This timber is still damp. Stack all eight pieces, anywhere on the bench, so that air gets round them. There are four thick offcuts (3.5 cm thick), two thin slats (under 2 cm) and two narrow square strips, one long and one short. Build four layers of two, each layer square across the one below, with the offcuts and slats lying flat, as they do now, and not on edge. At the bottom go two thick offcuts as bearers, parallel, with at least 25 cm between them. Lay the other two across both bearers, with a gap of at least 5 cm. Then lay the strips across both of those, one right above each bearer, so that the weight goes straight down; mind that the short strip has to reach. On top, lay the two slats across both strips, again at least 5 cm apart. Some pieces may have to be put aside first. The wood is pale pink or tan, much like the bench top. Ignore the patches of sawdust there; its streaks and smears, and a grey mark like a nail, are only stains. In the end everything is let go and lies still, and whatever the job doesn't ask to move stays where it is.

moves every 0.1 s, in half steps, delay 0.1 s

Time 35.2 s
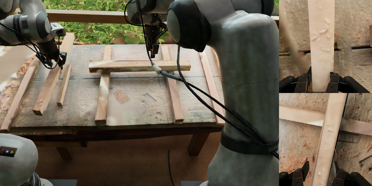C549 R525669458500600499525499403054e548555350 L409676437502600502600498493039e420540340

R594504473502460500500 L587464453495542505490
R591504476504460501500 L584468455497542506490
R591506478504460501500 L584470457497542506490
R591504478506460501500 L581470460497542506490
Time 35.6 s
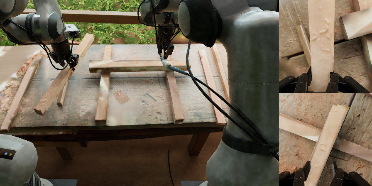C549 R541670455500600497544498410052e555552349 L426675434502600501595498470039e424539338

R590504480506458501500 L579468462499542506490
R590504480506458501500 L577468464499542506490
R588504480506458501500 L577468464499542506490
R588504480506460499500 L576470466499542506490
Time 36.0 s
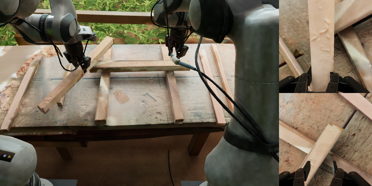C549 R553671454500600497558498418052e559550348 L439675432503600500588498453039e426538337

R588504480506460499500 L576470466499542506490
R588504482506460499500 L576470468499542506490
R588504482506458499500 L575470472501542506490
R588504482506458499500 L575470476501542508490
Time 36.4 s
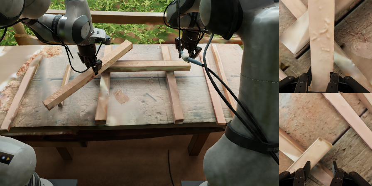C549 R569673452499600498573499432052e566549348 L456675429503600500574497433039e430538336

R588506482504458499500 L574472480501542508490
R588504484504458499500 L576472482501542508490
R587504486506458499500 L576476484499542508490
R587506486506458499500 L575480486499542508490
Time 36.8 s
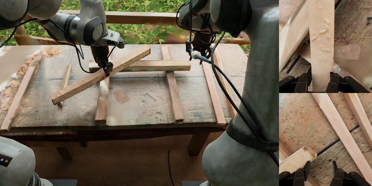C549 R583674450499600497585499447052e571548348 L471673426503600501559498419039e433539336

R587506486506460499500 L575484488499542508490
R587506486506460499500 L577486490499542508490
R587508488506458499500 L577488490499542508490
R587512490507458497500 L576488492500542510490
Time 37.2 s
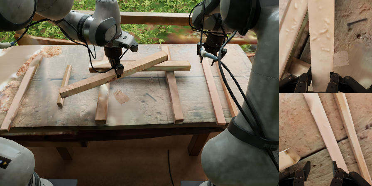C549 R595675448499600497592500461052e576548348 L483673425504600500543498410039e436540337

R586518492507458497500 L576492494500542510490
R584524493507460497500 L574494494500542510490
R559522497505470497500 L547494497500530510490
R553528500505474497500 L539498498500526510490
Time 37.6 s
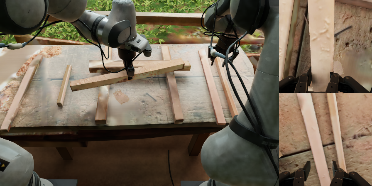C549 R608676445498600498597501477052e581549348 L497674423504600500524499403039e440543339

R546530505505474497500 L530502501500524510490
R545530509507476497500 L528502501500524510490
R539526512507480497500 L522500500501520508490
R532526513507484497500 L512502500501514508490
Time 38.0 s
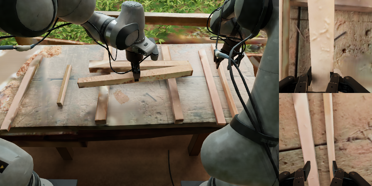C549 R615679444498600497599501487052e584550349 L505676422504600500512499401039e443545341

R524526516507486497500 L504504501500510510490
R518526515507488497500 L499504504500510510490
R516526517505490497500 L499504504501508508490
R516526515505490497500 L500502502503508509490
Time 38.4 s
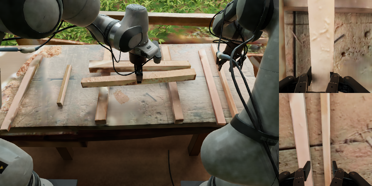C549 R618682443498600497600502491052e586552350 L508679422504600499508499400039e444548343

R518524517505490495500 L498500502503508509490
R518524517507490495500 L500500502503508509490
R516520517507492497500 L499496504503506509490
R514514514507492497500 L495492505505504509490
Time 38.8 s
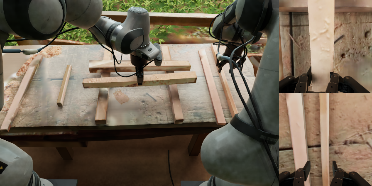C549 R619685443499600497600501493052e587553351 L509682422503600498505498400039e445549345

R512510514507494497500 L493488505505504507490
R510506516507494497500 L491486505505504507490
R508506515507494497500 L489484506505502507490
R506506515507494497500 L489484506505502507490
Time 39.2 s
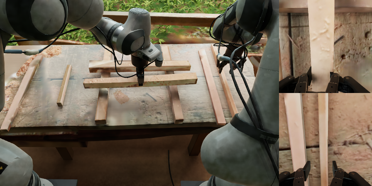C549 R619686444499600498600501494052e587554351 L509683422503600498504498400039e446550345

R506506511505494497500 L491486503503502507490
R505504505 L492486501
R504502503 L492488497
L491490494
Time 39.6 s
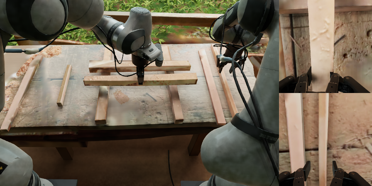C549 R620687445500600500600500496052e588554352 L509682423502600500502500400039e446550345

L491492494
L492494497
L494498497
L496500497
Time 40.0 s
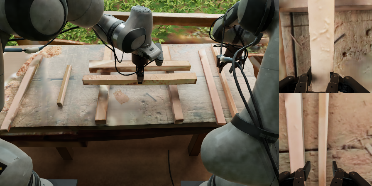C549 R620687445500600500600500497052e588554352 L508680423500600500503500400039e446549344

L499502496
L499502496
L499502496
R500512500 L497512495
R502526502 L497520495
R503540505 L499528496
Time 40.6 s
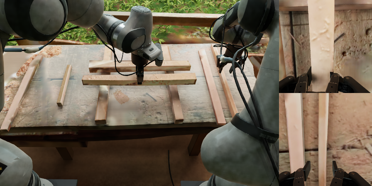C549 R620687445500600500600500497052e588555352 L508681422499600499503499400039e446549344

R503552505 L502536500
R503550507 L506538503
R503544507 L511538508
R503532509 L513534510503500494490
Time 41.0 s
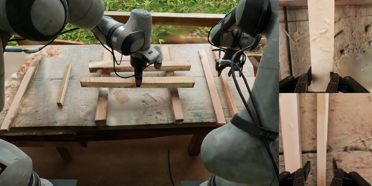C549 R621694445500600500600500497052e589558354 L506684420498600498503498400039e446550345

R501522508 L514530512505500495490
R501514506 L514526514505500495490
R501510506 L514522512505500495490
R501508504 L514520512
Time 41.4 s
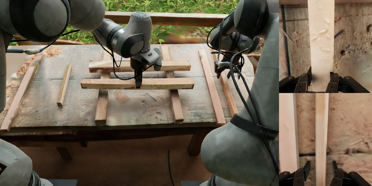C549 R621697445501600500600499497052e589560355 L506686420498600498503498400039e447550345

R499506504 L512518512
R499504504500502502460 L512516512503500496535
R499504504500502502460 L512516512503500496535
R499504504500502502460 L512516512503500496535
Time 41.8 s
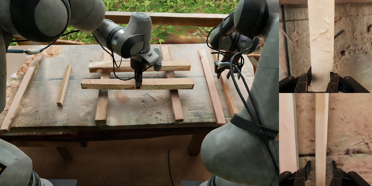C549 R621697446501600500600499497040e589560356 L506686420498600499503499400046e447551346

R500504502500502502460 L511518510503500496527
R498504502500502502469 L507518507500500498519
R498502500500502502477 L504516503500500498509
R498502500500502502477 L504512503
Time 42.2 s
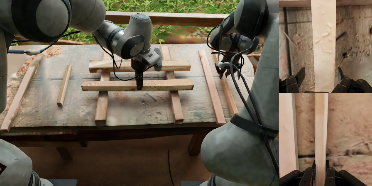C549 R621697446500600500600500497022e590560356 L508687421500600500503500400074e447551346

R498502500500502502477 L502504502
hold
L500496502
hold
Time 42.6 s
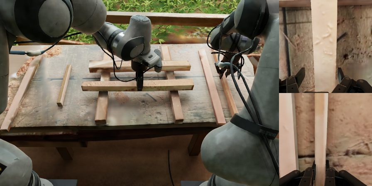C549 R621697446500600500600500496022e590560356 L508688422500600500503500400074e447552347

hold
hold
R498486500 L496478497
R498472500 L496458497
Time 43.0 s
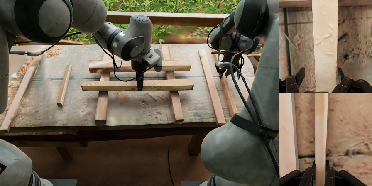C549 R621697446500600500600500496022e590560356 L508688422500600500503500400074e447552346

R490442498 L484430497498494502500
R484414497 L468406495498488502500
R469396493 L445404491496476501500
R453386488500498498490 L427412486494468501500
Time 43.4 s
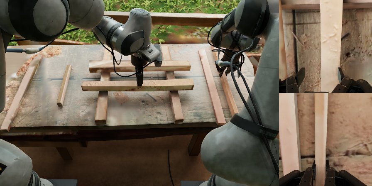C549 R620694447499600500600501496022e589559355 L507681425500600502506502400074e446549345

R436394482 L410436477494462499489
R423408473499498496490 L401456474492458499489
R415424464 L398472469492454499492
R411436461497496495490 L398482469492454499500
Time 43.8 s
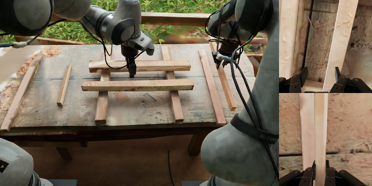C549 R612682449498600501600502497022e586553351 L495672428499600503525503403063e441544340

R413446460497496495490 L399488472494452497500
R415450460497498493490 L403492472496452497500
R417454460497498493490 L405494476497452495500
R419458461497498493490 L408494479499452496500
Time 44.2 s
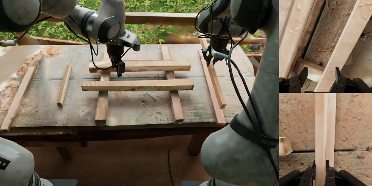C549 R597677449497600501600503498022e581549348 L479672428498600501547502412064e436541338

R419458461499496492490 L410494481499452494500
R421458463499496492490 L412494482499452494500
R421458463499496492490 L412494482501452494500
R423458465499498492490 L413496484501452494500
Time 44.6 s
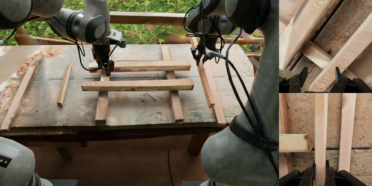C549 R583675447496600500600504500022e576546346 L464673428497600500566501425064e433539336

R425460464499498492490 L413496484501452494500
R425460464499498492490 L415496484501452494500
R425462464500496490490 L415496486501452494500
R425464466500496490490 L417496487501452494500
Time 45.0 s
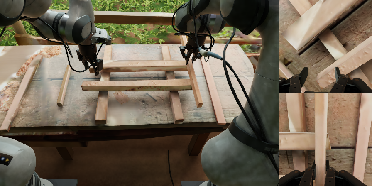C549 R569673446496600500600504501022e572545344 L449674429497600500582502443064e429538336

R425468466500496490490 L417496487501452494500
R426474466499498492490 L417496487501452494500
R436490467499498492490 L419498489501452494500
R448504469501498492490 L421502489503452494500
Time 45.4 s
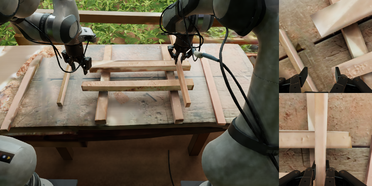C549 R555672445496600499600504502022e568544343 L435675430497600499593502464064e426538336

R474504474502498490490 L423508490503454492500
R495500481502498490490 L425516490503454492500
R508494489504500490490 L451514490501468494500
R513490494505500493490 L461524494501472494500
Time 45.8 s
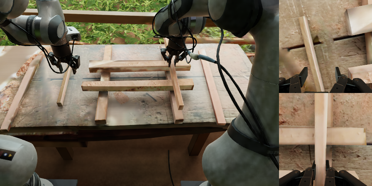C549 R548674442496600498600504503022e566544343 L419676430498600499599502488064e423538337

R513488494505500493490 L472532498501474494500
R513488494505500493490 L474536498501476494500
R511488494505500493490 L480532499501482494500
R509486493505500495490 L488532500501486494500
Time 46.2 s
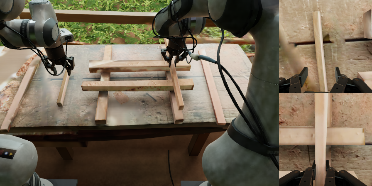C549 R549674442499600499600501503022e566544343 L414680430498600499600502498064e422539338

R505488493 L496528501501490496500
R501490492 L500528502503492496500
R499494494 L502526502503492496500
L502524502503492494500
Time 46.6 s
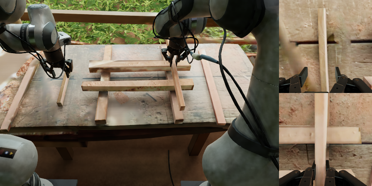C549 R550672441500600500600500503022e566542341 L412684430498600499600502501064e421541341

L500522502501492494500
R501504504 L500522502501494494500
R501504504 L500518502501494496500
R499504504 L503514505501496496500
